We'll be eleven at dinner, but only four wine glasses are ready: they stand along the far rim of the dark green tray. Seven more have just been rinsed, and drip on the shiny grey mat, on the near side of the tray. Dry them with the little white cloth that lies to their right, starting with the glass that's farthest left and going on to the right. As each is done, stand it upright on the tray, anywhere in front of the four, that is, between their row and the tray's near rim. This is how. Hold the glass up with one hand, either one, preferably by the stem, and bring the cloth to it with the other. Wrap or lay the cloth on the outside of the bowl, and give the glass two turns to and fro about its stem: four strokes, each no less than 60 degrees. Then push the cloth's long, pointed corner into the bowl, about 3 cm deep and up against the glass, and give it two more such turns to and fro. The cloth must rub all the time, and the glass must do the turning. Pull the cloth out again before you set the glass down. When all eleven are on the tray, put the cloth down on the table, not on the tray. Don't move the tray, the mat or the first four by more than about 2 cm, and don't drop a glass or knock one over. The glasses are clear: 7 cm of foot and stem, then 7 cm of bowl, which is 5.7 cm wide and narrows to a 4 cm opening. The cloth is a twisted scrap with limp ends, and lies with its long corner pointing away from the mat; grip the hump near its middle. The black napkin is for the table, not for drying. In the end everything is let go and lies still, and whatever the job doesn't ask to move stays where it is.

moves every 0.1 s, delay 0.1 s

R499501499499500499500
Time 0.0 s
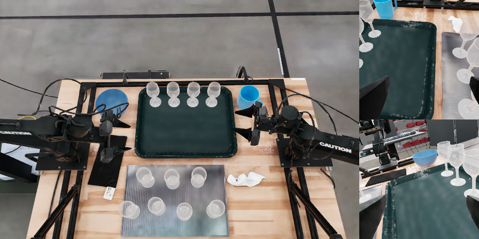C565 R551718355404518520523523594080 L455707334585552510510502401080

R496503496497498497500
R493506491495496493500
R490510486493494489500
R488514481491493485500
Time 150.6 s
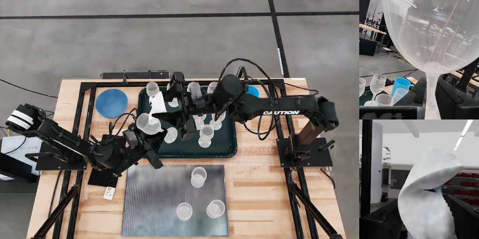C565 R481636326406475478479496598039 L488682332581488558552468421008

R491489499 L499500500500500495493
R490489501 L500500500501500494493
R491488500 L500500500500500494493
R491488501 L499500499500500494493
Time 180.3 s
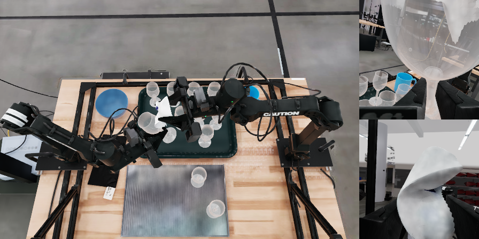C565 R484643327406475475475495597039 L489682332585494552549475417008

L501499497511518500493
L501499497511518500493
L501499497511519500493
L501499498510519499493
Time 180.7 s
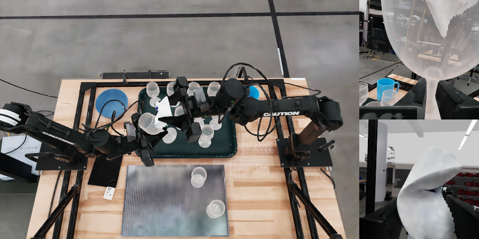C565 R484643327406475475475495597039 L490682331596489527526489404008

L500499497510519499493
L500499497511518500493
L500500496511518500493
L500501496511519500493
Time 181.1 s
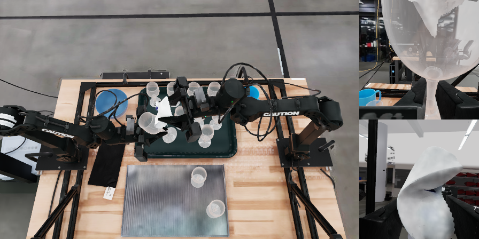C565 R484643326406475475475495597039 L490681330599487500500502400008

L500500497511519500493
L499500497511519500493
L499500497511519500493
L499501497511519500493
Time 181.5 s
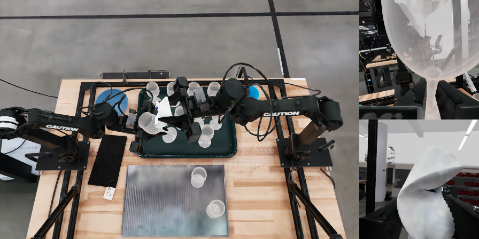C565 R484643326406475475475495597039 L490681329595489472474516405008

L499500497511518500493
L500500497510518500493
L499501497510519500493
L500500499502504500493
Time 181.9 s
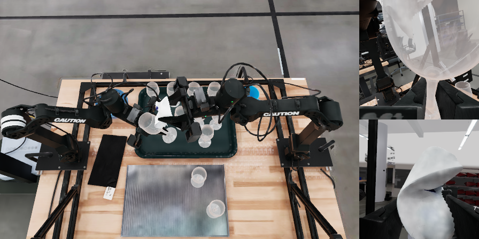C565 R484643326406475475475495597039 L490681328587494451454527415008

L500500501494489500493
L501499503489481500493
L501499503489482500493
L501499503489482500493
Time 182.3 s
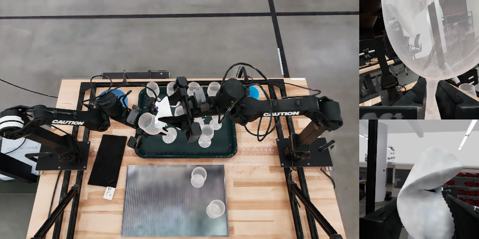C565 R484643326406475475475495597039 L490681328591491459462523410008

L500499503489482500493
L500499503489481500493
L500499503489481500493
L500500503489481500493
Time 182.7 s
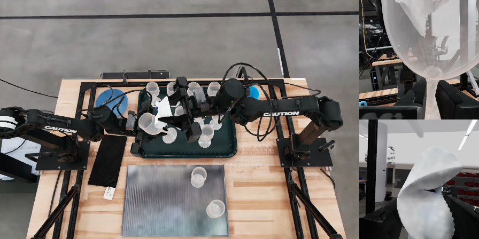C565 R484643326406475475475495597039 L490681329597488482483511402008

L500500504489481500493
L500500504489481500493
L499500503489482500493
L500500503489482500493
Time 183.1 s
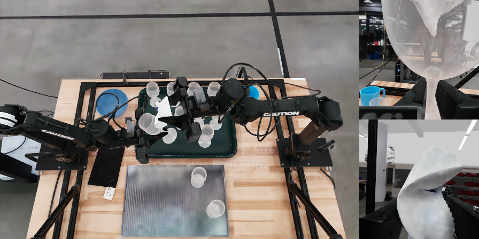C565 R484643326406475475475495597039 L490681330599487509509497400008

L499500504489481500493
L499500503489481500493
L499501503489482501493
L499500502489482500493
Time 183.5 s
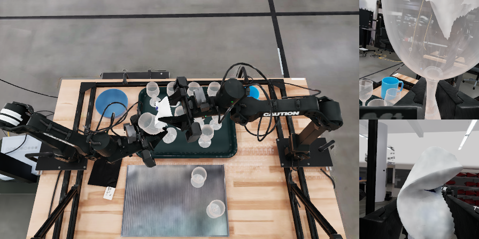C565 R484643326406475475475495597039 L489682331591491539537482409008

L499501502489481500493
L499500502494489500493
L500500501498496500493
hold
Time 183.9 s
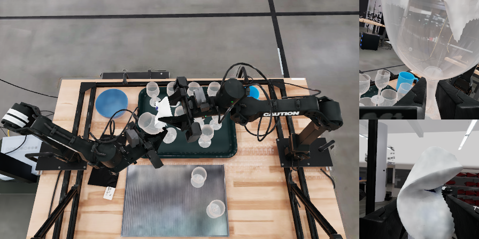C565 R484643326406475475475495597039 L489682332582496557554472421008

hold
hold
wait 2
L500499499504508500493
L501500498509515500493
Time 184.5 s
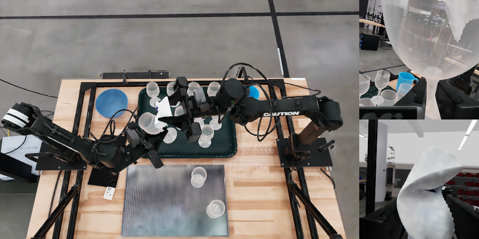C565 R484643326406475475475495597039 L489682332582496557554473421008

L501500498511519500493
L501499498511518500493
L501500497511518500493
L500499497510518499493
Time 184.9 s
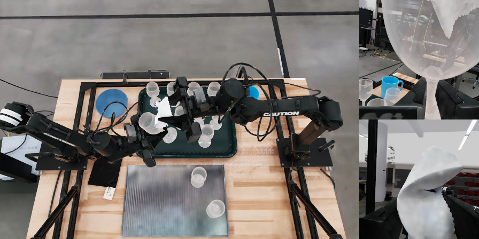C565 R484643326406475475475495597039 L489682331594490533532485406008

L500500497511519500493
L500500497511519500493
L500500497511519500493
L499500497511518500493
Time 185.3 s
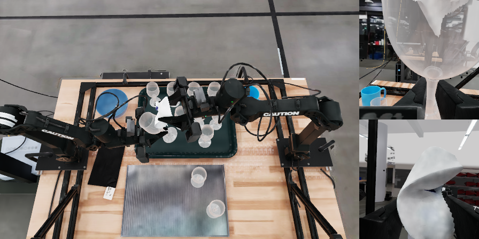C565 R484643326406475475475495597039 L490681331599487510510497401008

L499501496511519500493
L499501497511519500493
L499501496511519500493
L499500496511519500493
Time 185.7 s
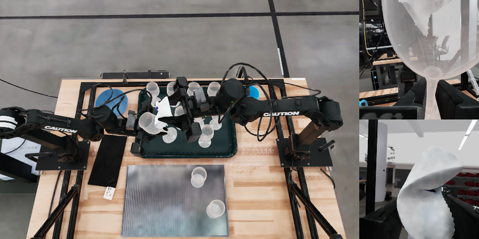C565 R484643326406475475475495597039 L490681329597488479480512403008

L500500497511518500493
L499501497510518500493
L499501497510519500493
L498501497511519500493
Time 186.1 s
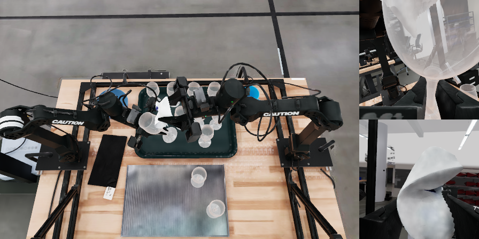C565 R484643326406475475475495597039 L490681328588492454457525413008

L499500500503504500493
L500500502494489500493
L501500502489482500493
L501499502489481500493
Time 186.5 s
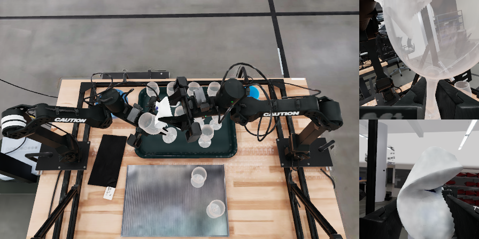C565 R484643326406475475475495597039 L490681328586494450453528416008

L501499502489481500493
L500500503489481500493
L500500503489482500493
L500500503489482500493
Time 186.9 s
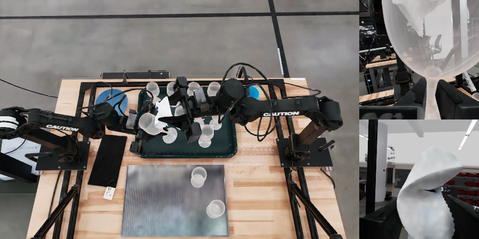C565 R484643326406475475475495597039 L490681329597488478480513403008

L499500503489482500493
L499500504489481500493
L499501503489481500493
L500501504489481500493
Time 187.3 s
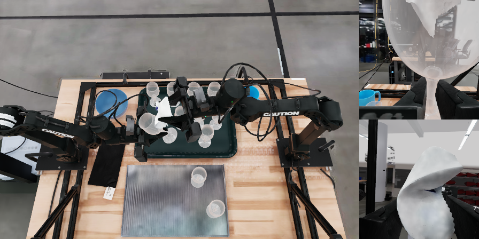C565 R484643326406475475475495597039 L490681330599487502502501400008

L499500504489481500493
L499500503489482500493
L499501503489482501493
L499500503489481501493
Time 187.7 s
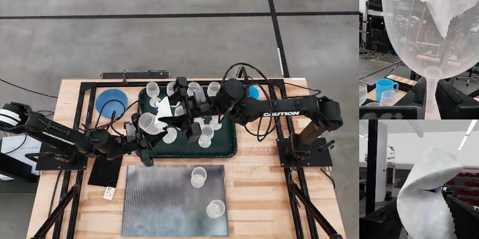C565 R484643326406475475475495597039 L489681331594489533531485406008

L498500503489481500493
L498501503490481500493
L499500502494489500493
L499500501498496500493
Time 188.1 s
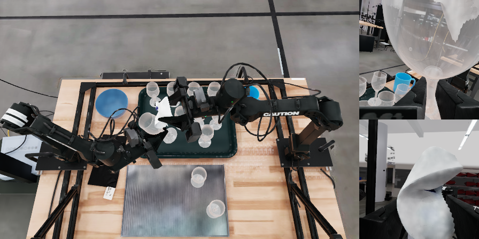C565 R484643326406475475475495597039 L489682332583495556553473419008

hold
hold
hold
hold
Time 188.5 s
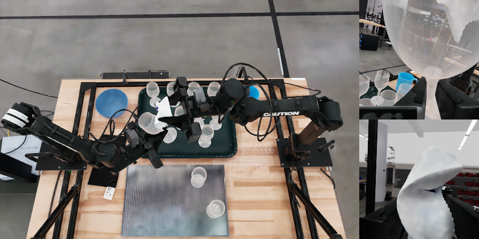C565 R484643326406475475475495597039 L489682332582495557554473420008

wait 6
R498494499 L501501500500500498493
R496489499 L500500500500500496493
R495486499 L500500500500500495493
R495486499 L500499500500500495493
R495486499 L500499500500500495493
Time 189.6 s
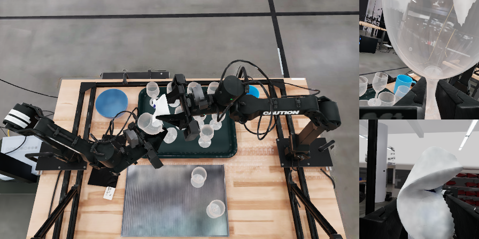C565 R483640326407475474475495597039 L489682332582492557553471420008

R494486500 L499500499500500494493
R495488500 L499501499500500495493
R494489500 L500500500500500495493
R491489501 L500500500499500495493
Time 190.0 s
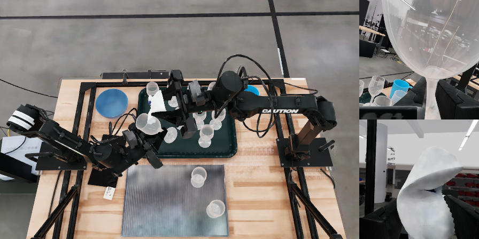C565 R481634326407475474475495597039 L488682332581486557551467420008

R490489500 L500500500500500494493
R491489501 L499499500500500494493
R491489500 L499500500500500494493
R490489501 L500500500500500494493
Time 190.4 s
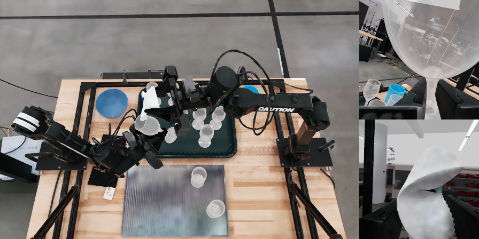C565 R477629326406475474475495597039 L488681332580480557547463420008

R493492501 L500500500500500496493
R495502501
R496511500
R495516500
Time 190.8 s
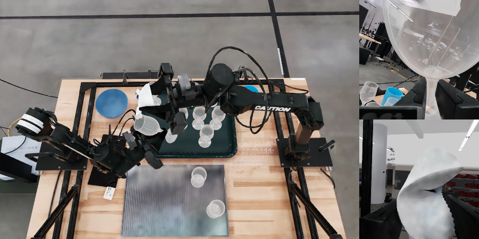C565 R474628326406475474475495597039 L488681332579476557546461420008

R494515500
R494515501
R496514500
R498515500
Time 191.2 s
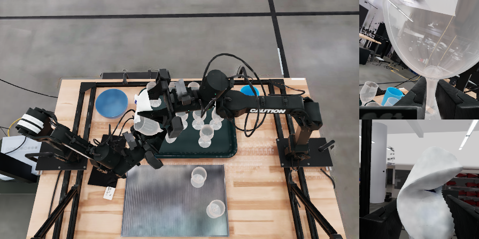C565 R472634326406476474475495597039 L488681332579476557546461420008

R499513500
R499512501
R499510501
R499509501
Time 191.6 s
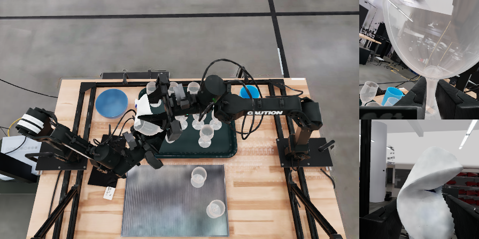C565 R472639326406476474475495597039 L488682332579476557546461420008

R500508500
R499508500
R499507500
R499505500
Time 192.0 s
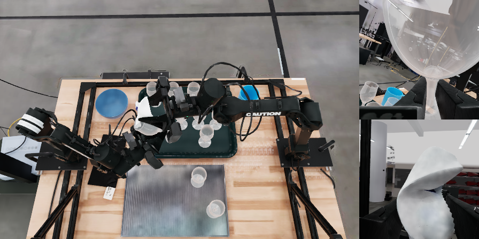C565 R472642326406476474475495597039 L488682332579476557546461420008

R498505500
R497505500
R497505500
R497505500
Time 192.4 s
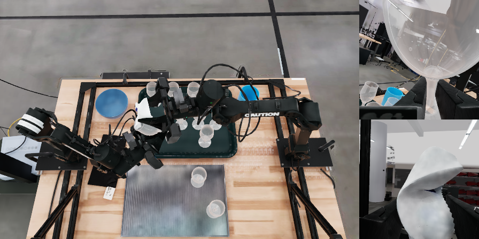C565 R471644326406476474475495597039 L488682332579476557546461420008

R498504500
R497504500
R498503501
R498503501 L500499499506506500493
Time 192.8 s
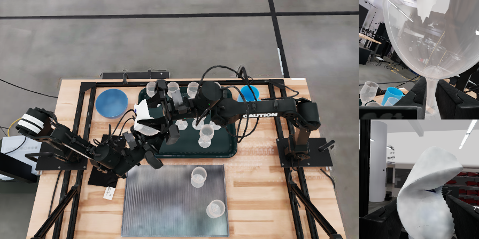C565 R470645325406476474475495597039 L488682332579476557546461420008

L501500498512512500493
L501499498514515500493
L500499498514516500493
L500499498515516499493
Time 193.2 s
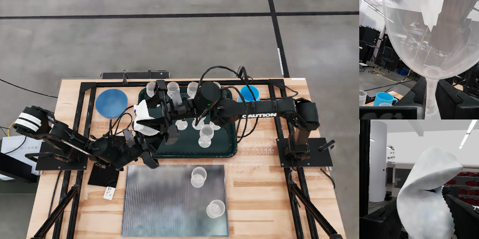C565 R470646326406476474475495597039 L489681331586469540532473409008

L500500498515515500493
L500499497515515500493
L500499497515515500493
L500500497515515499493
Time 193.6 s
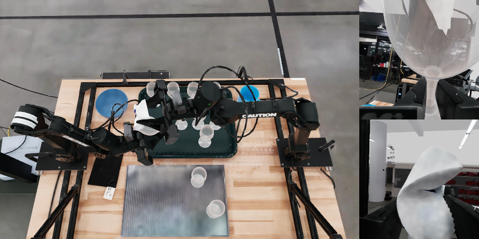C565 R470646326406476475475495597039 L489681330592464513511492401008

L500500497515516499493
L499501497515516500493
L499500498515515500493
L500501497514515500493
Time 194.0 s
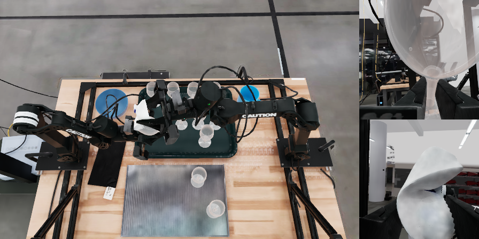C565 R470646326406476475475495597039 L489681330592464489492510401008

L500500497515516500493
L499500497515516500493
L499501498515515500493
L499500498514515500493
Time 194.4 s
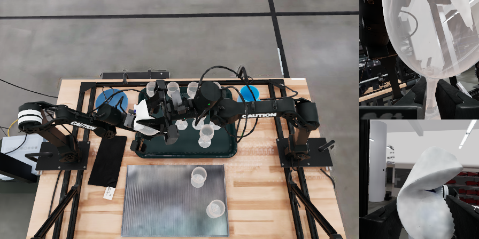C565 R470646326406476475475495597039 L489681328587469462470529409008

L500501497515515500493
L500501499503503500493
L501499502491491500493
L501499502485485500493
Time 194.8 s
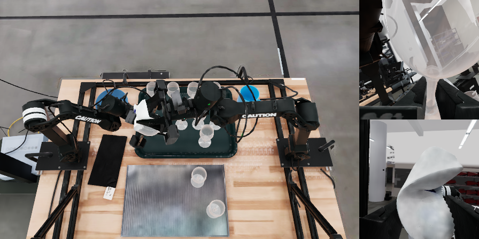C565 R470646326406476475475495597039 L489681327581475447458540418008

L500499503485484500493
L500499503485484500493
L500499503485484500493
L500499503485485500493
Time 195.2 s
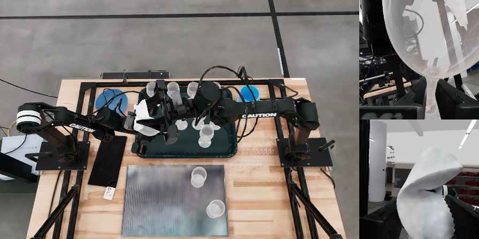C565 R470646326406476475475495597039 L490681329590467472478522405008

L500500503485485500493
L499499502485485500493
L499501503485484500493
L500500504485484500493
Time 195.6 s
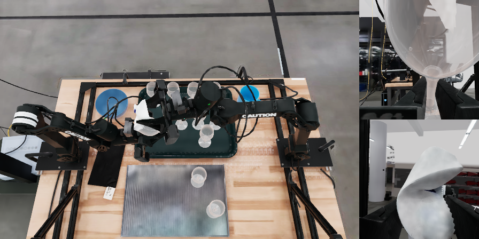C565 R470646326406476475475495597039 L490681329593464495497505400008

L500501503485485500493
L499500503485485500493
L499501503485484500493
L499501502485484500493
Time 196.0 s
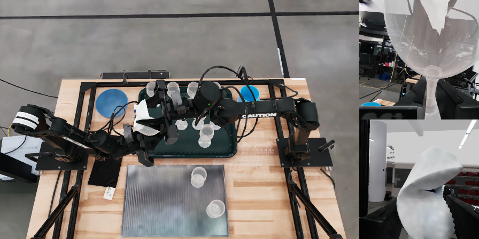C565 R470646326406476475475495597039 L489681331590465526521484404008

L499501503485484501493
L499501502485485501493
L499500502485485500493
L500500501491491500493
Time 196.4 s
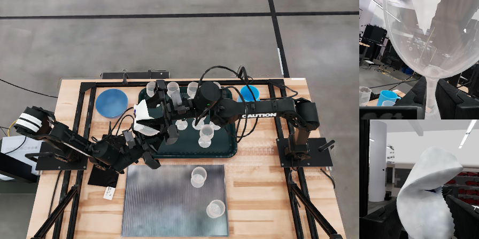C565 R470646326406476475475495597039 L489681331583472548539468414008

L500500501497496500493
hold
hold
hold
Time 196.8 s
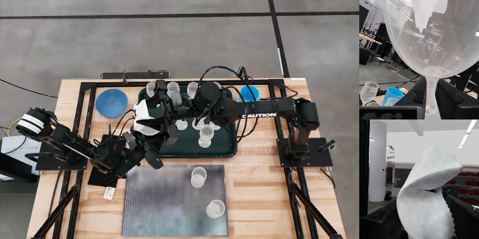C565 R470646326406476475475495597039 L488681332578476557546461420008

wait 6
L500499499505506500493
L500499498511513499493
L501499498515516500493
L501499498515516500493
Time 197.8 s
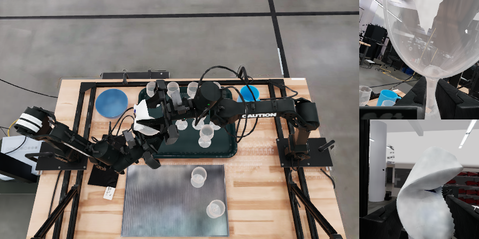C565 R470646326406476475475495597039 L489681332583473549540466415008

L500500497515515500493
L500500497515516500493
L500499497515516499493
L500500498515515500493
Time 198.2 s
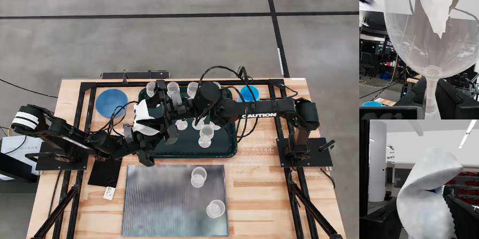C565 R470646326406476475475495597039 L489681331591465524520485403008

L500501496515515500493
L500500497515516500493
L500501497515516500493
L500501497515515500493
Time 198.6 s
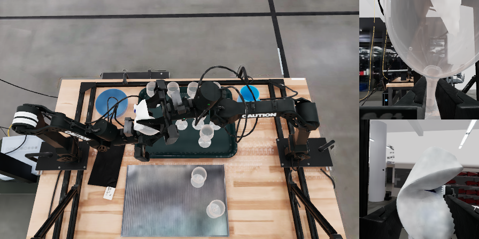C565 R470646326406476475475495597039 L489680330593463492495507400008

L499501497515515500493
L499501498515515500493
L500500498515516500493
L500501497514516500493
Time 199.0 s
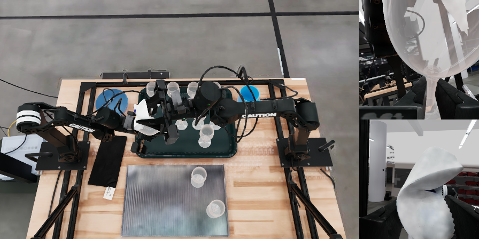C565 R470646326406476475475495597039 L489680329588467466474526407008

L499501497515516501493
L499501498515515500493
L500501499503503500493
L500500501491491500493
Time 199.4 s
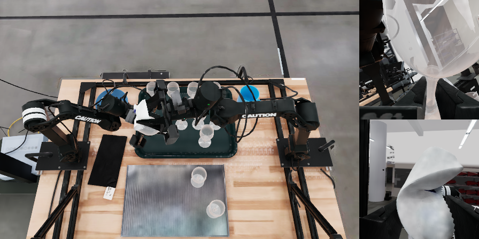C565 R470646326406476475475495597039 L489681328579476444457542420008

L501500502485485501493
L501500503485484500493
L500500503485484500493
L499500502485485500493
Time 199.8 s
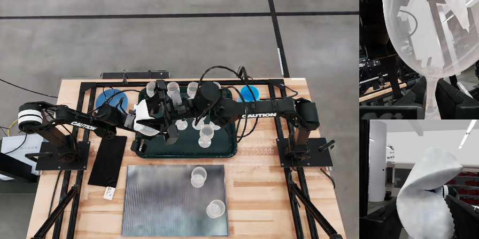C565 R470646326406476475475495597039 L490681328588468465473527408008

L500500502485485500493
L500501502485485500493
L500500504485484500493
L499500503485485500493
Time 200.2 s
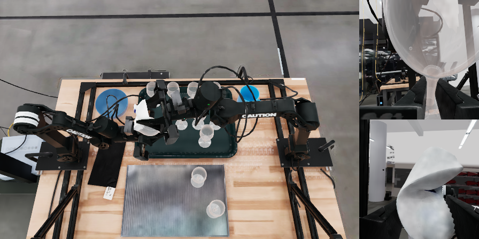C565 R470646326406476475475495597039 L490681329592464488492510401008

L499500503485484501493
L499501502485485501493
L499501503485485500493
L500501503485485500493
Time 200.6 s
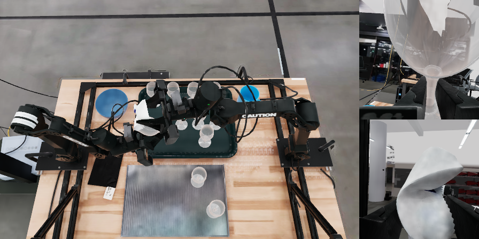C565 R470646326406476475475495597039 L489681330592464516514491401008

L500501503485484500493
L499501503485484500493
L499501502485484501493
L499501502485485501493
